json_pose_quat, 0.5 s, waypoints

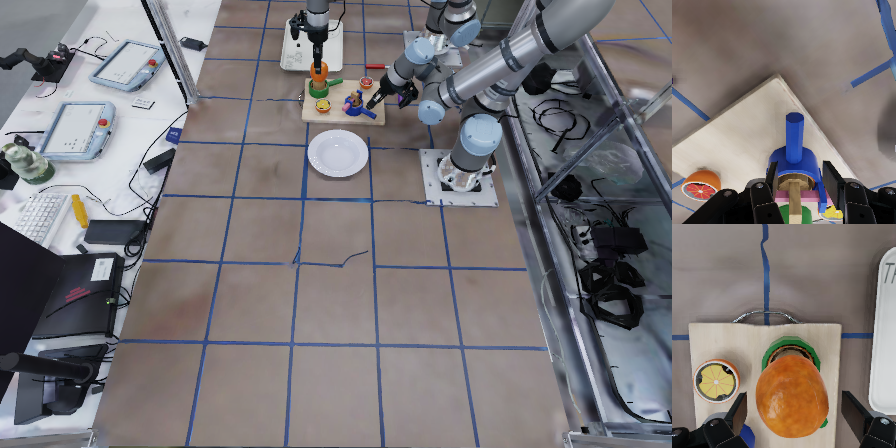R 515 -39 137, 0 0 -100, 0 -100 0, 82. L 307 108 98, 36 -26 -90, 58 82 0, 41. Camera 462 1122 1000, -2 -48 -88, -100 -1 3
{"right": {"position": [0.515, -0.039, 0.137], "rotation": [0.001, 1.000, 0.002, -0.002], "gripper": 0.082}, "left": {"position": [0.307, 0.108, 0.098], "rotation": [0.215, 0.294, 0.929, -0.069], "gripper": 0.041}}

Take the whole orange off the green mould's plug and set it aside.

{"right": {"position": [0.514, -0.038, 0.111], "rotation": [0.001, 1.000, 0.006, -0.002], "gripper": 0.041}, "left": {"rotation": [0.215, 0.293, 0.929, -0.069], "gripper": 0.042}}
